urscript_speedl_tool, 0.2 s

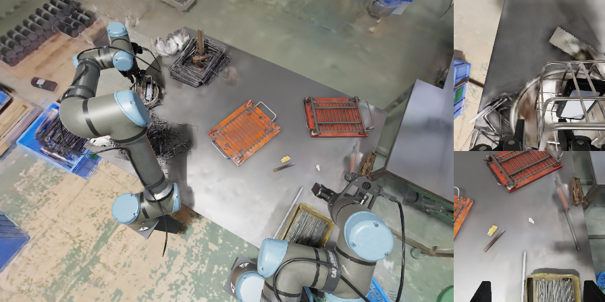R 331 721 138, 26 87 43, 86 0 -51, 88. L -478 1022 796, -8 100 -5, 98 6 -19, 36. Camera 1150, 0 93 37, 100 0 0

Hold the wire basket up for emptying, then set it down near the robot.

speedl(in_tool([0.000, 0.000, 0.000, 0.00, 0.00, 0.00]), a=5) # right
rq_move(0) # right
speedl(in_tool([0.000, 0.001, 0.018, 0.00, 0.00, 0.00]), a=5) # left
rq_move(151) # left
